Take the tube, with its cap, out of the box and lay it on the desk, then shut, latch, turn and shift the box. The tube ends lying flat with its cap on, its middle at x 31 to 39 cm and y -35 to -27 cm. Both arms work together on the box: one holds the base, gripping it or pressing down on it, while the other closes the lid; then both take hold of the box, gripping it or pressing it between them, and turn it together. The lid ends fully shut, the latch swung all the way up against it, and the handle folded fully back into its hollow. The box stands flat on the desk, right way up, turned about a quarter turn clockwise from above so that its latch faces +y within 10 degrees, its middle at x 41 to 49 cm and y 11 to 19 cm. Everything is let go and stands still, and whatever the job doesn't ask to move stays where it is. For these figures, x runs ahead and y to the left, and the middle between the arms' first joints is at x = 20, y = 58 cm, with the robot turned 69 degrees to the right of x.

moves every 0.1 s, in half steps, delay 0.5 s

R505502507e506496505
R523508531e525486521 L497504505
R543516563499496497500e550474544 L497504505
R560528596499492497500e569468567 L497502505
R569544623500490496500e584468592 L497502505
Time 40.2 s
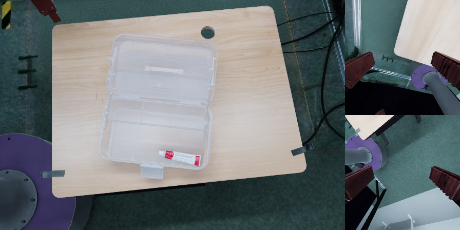C576 R482634179498600506592504461092e464594096 L411702386501600499543499410092e343685397

R568564647500490496500e592476612 L498502504
R561584666502488496500e595488633
R548600679502484496500e591504647
R530614684503482495500e581520658
R509622682504480495500e566536657
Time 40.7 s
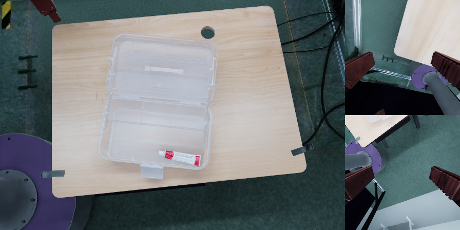C576 R495639198500600507593503464092e476590110 L411702386501600499543499410092e343685397

R489622673506480496500e549546649
R473612656507482499500e534548635
R463594629505484498500e520546614
R465572594505486498500e510538585
R474542557503490499500e504522551
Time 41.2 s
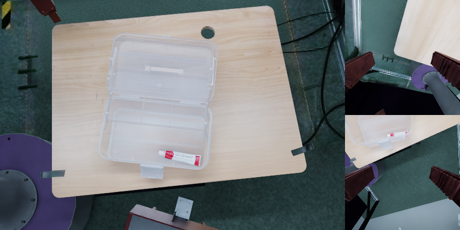C576 R507665245502599512597501475092e497592144 L411702386501600499543499410092e343685397

R487516522e502508523
R496504505
hold
hold
hold
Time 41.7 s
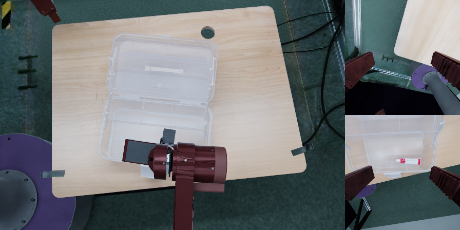C576 R500687276501598518599502487092e503601170 L411702386501600499543499410092e343685397

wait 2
R507518504502502496500e500508500
R528564511508506488500e502528501
R542616518511508481500e504550502
R541644520515504478500e502566505
R527642518517498479500e501568503
R506618514515494483500e498558504
R496576509509494491500e499538502
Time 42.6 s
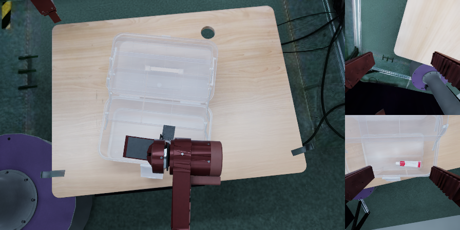C576 R503693277506598520599497486092e503605173 L411702386501600499543499410092e343685397

R496530503e500516500
R498506499
hold
hold
hold
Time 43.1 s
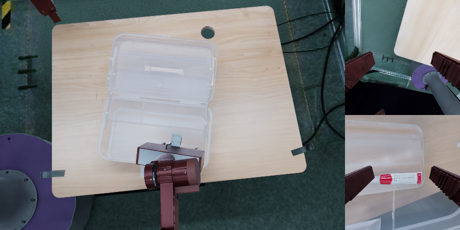C576 R509726280521593531597483485092e504618173 L411702386501600499543499410092e343685397

R496508509
R493514519497502501500
R494512517
R495516506493500501500
R497524496488502501500
R498518499493502501500
R497508487483502503500
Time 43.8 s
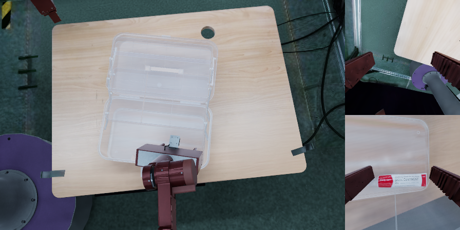C576 R509727283521592532597483485092e503620175 L411702386501600499543499410092e343685397

R497502474469506505500
R494500479471506506500
R495498487478504505500
R497500487480502504500
R498500490480502504500
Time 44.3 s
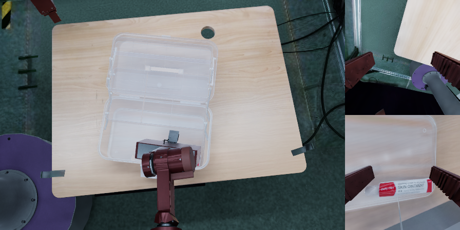C576 R508731282521595522597483485092e502622183 L411702386501600499543499410092e343685397

R497500487478504505500
R495500484474506507500
R486506488475504519500
R478512494478502527500
R484510497487502518500
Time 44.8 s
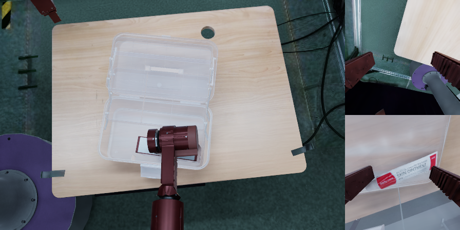C576 R508732277517599498597483485092e500622194 L411702386501600499543499410092e343685397

R489508499494502513500
R494508499493500514500
R496506509505500507500
R496502518516502499500
R499500515517500497500
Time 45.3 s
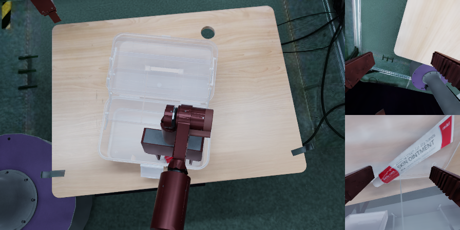C576 R505733274503598479599494485092e496625205 L411702386501600499543499410092e343685397

R501500512514500498500
R497500510512502499500
R495500511510502498500
R495500511510502498500
R497498510510502498500
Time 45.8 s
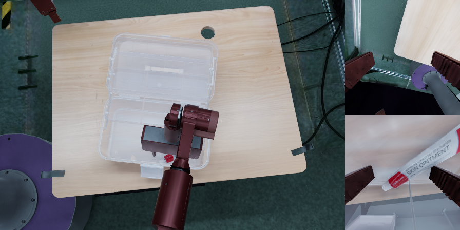C576 R502734277497599485599501485092e496627204 L411702386501600499543499410092e343685397

R498498508509500500500
R496500507507500499500
R496500505
R495500502503502499500
R495500502
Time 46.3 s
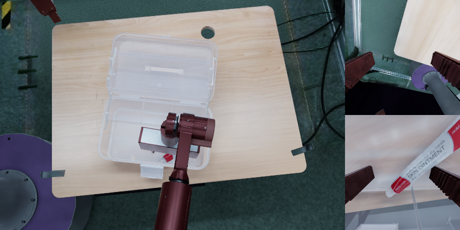C576 R501734280498600494599501483092e498627199 L411702386501600499543499410092e343685397

R495500502503502499500
R496500503
R496500503503502499500
R496500503
R496500500
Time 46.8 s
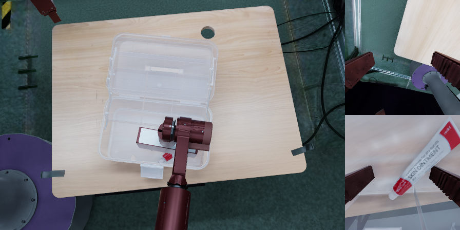C576 R500734281499600499598501482092e499627196 L411702386501600499543499410092e343685397

R496500500503500499500
R496500503
R496500503502502501500
R495500502
R495500502503502499500
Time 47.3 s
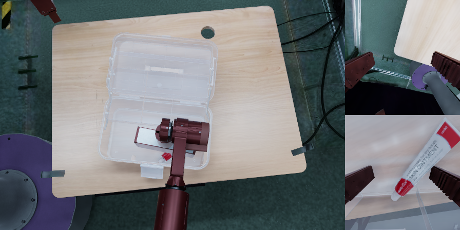C576 R499734282499600501598501481092e499627196 L411702386501600499543499410092e343685397

R497500501
hold
hold
hold
hold
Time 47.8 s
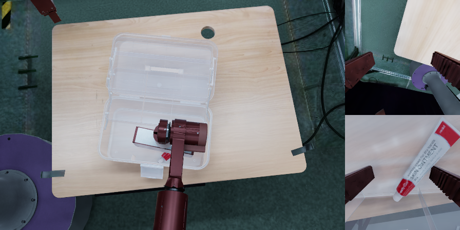C576 R498733283500600503598501480092e499627195 L411702386501600499543499410092e343685397

R499500497500500500495
R500500496497500501495
R502500496497500501491
R501500498497500501491
R500500500500500500491
R500500500500500500491
R498500499500500500491
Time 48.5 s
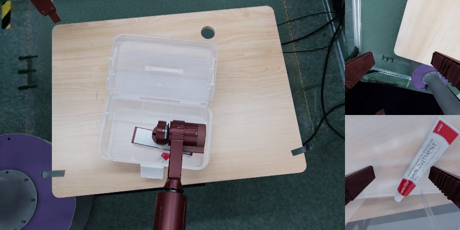C576 R498733283500600503598501479088e500627194 L411702386501600499543499410092e343685397

R498500499500500500491
R500500500500500500491
R500500500500500500491
R500500500500500500491
R500500500500500500491
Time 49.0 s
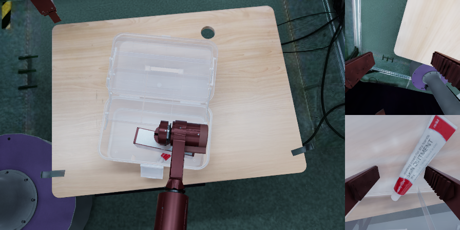C576 R499734282500600502598500479071e500627194 L411702386501600499543499410092e343685397

R500500500500500500491
R500500500500500500491
R500500500500500500491
R500500500500500500491
R500500500500500500491
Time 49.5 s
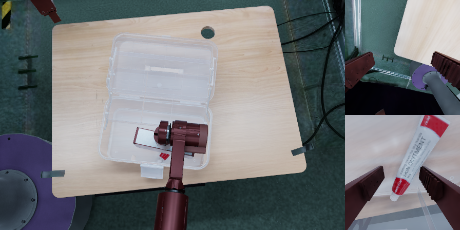C576 R499734282500600502598500479054e500627194 L411702386501600499543499410092e343685397

R500500500500500500491
R500500500500500500491
R500500500500500500491
R500500500500500500491
R500500500500500500491
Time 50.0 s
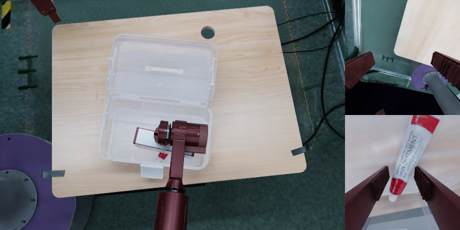C576 R499734282500600502598500479037e500627194 L411702386501600499543499410092e343685397

R500500500500500500495
R488500505507492499495
R479498512513484497495
R480498510513486497506
R482498500517488497500
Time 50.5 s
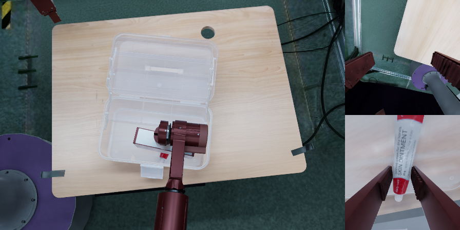C576 R499733282500600502598500479029e500627194 L411702386501600499543499410092e343685397

R478496494523490498500
R487486498523500498500
R497478505521508497500
R501480507517508497500
R502478510517508497500
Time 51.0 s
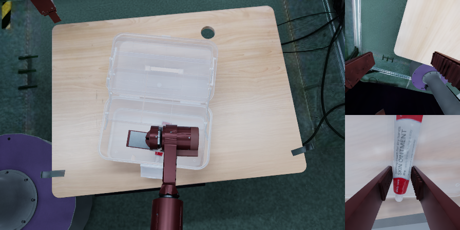C576 R494733284501599513599500490029e501627189 L411702386501600499543499410092e343685397

R500474513521510497500
R500478509519508498500
R502482501504518500500
R502480496495532502500
R502476496493534501500
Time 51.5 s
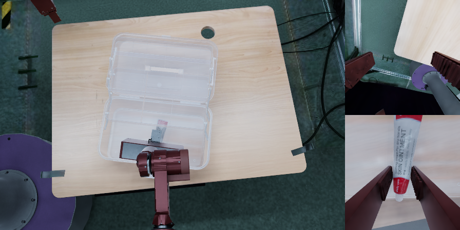C576 R492729285504595531599500486029e503626178 L411702386501600499543499410092e343685397

R502476496493532501500
R502478496493532501500
R500476496494534504500
R500482496492530507500
R503486495488528510500
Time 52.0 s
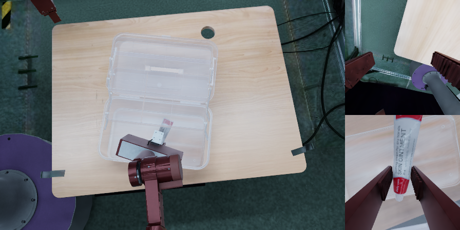C576 R493723285512594533593501463029e503624175 L411702386501600499543499410092e343685397

R504488495488528512500
R504488497488528512500
R503490495488528512500
R501488494489526513500
R503488495489528513500
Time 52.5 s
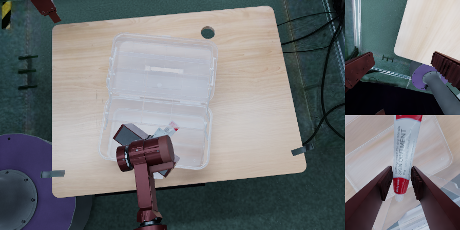C576 R494718283515597521578501437029e503621182 L411702386501600499543499410092e343685397

R503488495487528514500
R507486495484516519500
R514484494483504525500
R512488495489500517500
R511488496491500518500
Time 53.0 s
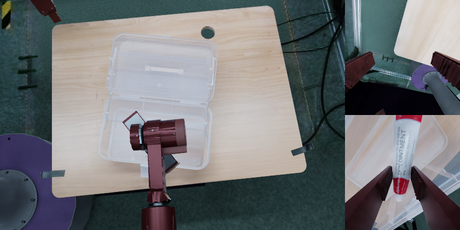C576 R495715281508599507559501419029e502621188 L411702386501600499543499410092e343685397

R515484492485500526500
R511488496489502519500
R507490495497500505500
R513488486
R515484483500496500500
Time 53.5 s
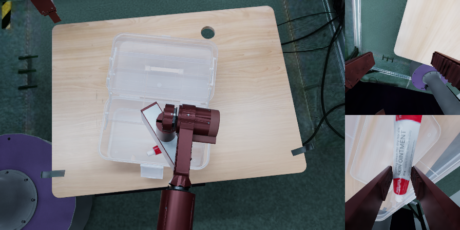C576 R497711280490599494554501416029e500621194 L411702386501600499543499410092e343685397

R518484482
R518484482500496500500
R513486486
R513486486501498498500
R514486485501496498500
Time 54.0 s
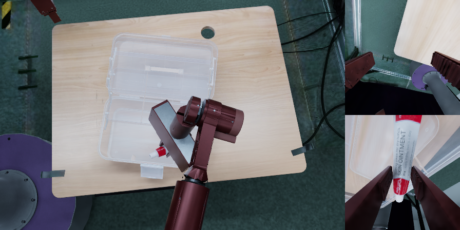C576 R501709277483598489555500416029e500621197 L411702386501600499543499410092e343685397

R515484483
R516484481500496500500
R518484482
R513486486500498500500
R516486490504496495500
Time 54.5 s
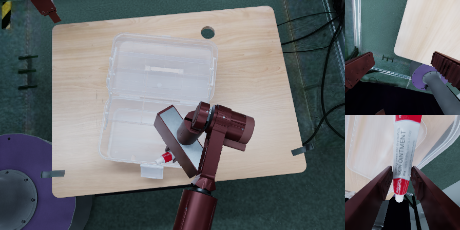C576 R505705273484598489557500418029e501619193 L411702386501600499543499410092e343685397

R520484490506494492500
R521482488507492490500
R521482488509492491500
R518486491507496495500
R516486490505496494500
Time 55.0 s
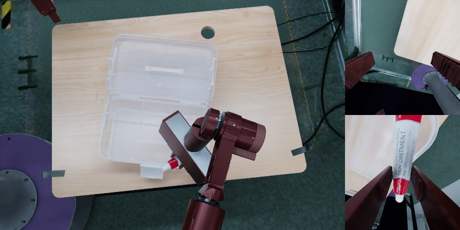C576 R508701269485598489560500420029e502616189 L411702386501600499543499410092e343685397

R519484489507494490500
R521484488507494490500
R521484488509494491500
R518486491508494493500
R519486489506494492500
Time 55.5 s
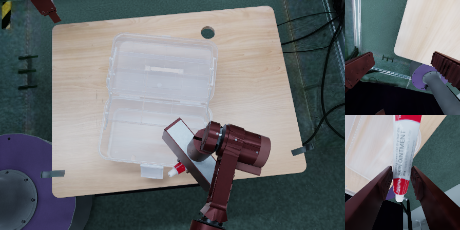C576 R513696267492600495565502424028e503613181 L411702386501600499543499410092e343685397

R520484490506494492500
R521482488507494490500
R521482488509494491500
R515488492507496495500
R509494495
